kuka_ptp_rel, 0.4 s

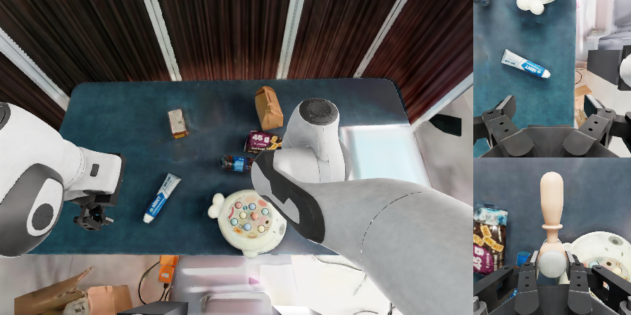R joints 12 -2 -4 -144 0 143 51, 464 -180 162, 2 1 -100, -100 -3 -2, 32. L joints 0 -41 -1 -153 -1 112 45, 329 244 317, 0 0 -100, -100 0 0, 85. Camera 182 -52 883, 41 3 -91, 3 -100 -2

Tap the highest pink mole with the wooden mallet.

R: PTP_REL {A1 -2.44, A2 4.80, A3 -1.18, A4 6.55, A5 1.29, A6 -1.83, A7 -4.32}
R: GRIP(0.4)
